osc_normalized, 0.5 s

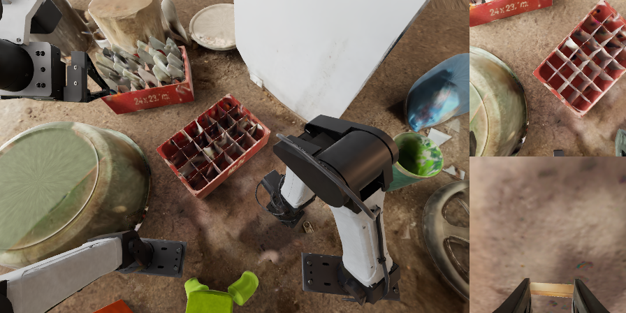R 154 -125 50, -2 -2 -100, -59 -80 3, 31. L 267 297 534, 45 0 -89, 0 -100 0, 98. Camera 55 -2 789, 38 7 -92, 8 -100 -4

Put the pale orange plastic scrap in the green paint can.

[0.102, -0.366, 0.119, -0.075, -0.093, -0.018, 0.48, 0.000, 0.000, 0.000, 0.000, 0.000, 0.000, -1.00]
